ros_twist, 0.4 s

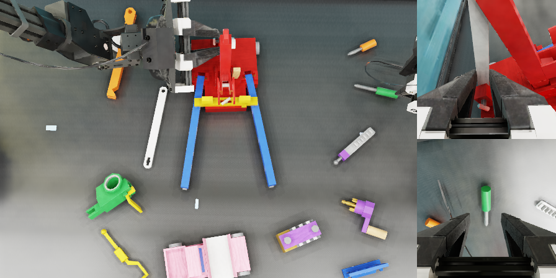R 158 -311 60, 5 17 -99, -97 26 0, 33. L 220 -16 67, 19 -96 -23, -87 -5 -50, 12. Camera -149 -10 780, 27 2 -96, 3 -100 -1

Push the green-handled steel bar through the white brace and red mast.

right_twist: {linear: {x: 0.002, y: 0.002, z: -0.048}, angular: {x: 0.00, y: 0.00, z: 0.00}}
right_gripper: {position: 0.034}
left_twist: {linear: {x: 0.000, y: 0.000, z: 0.000}, angular: {x: 0.00, y: 0.00, z: 0.00}}
left_gripper: {position: 0.000}
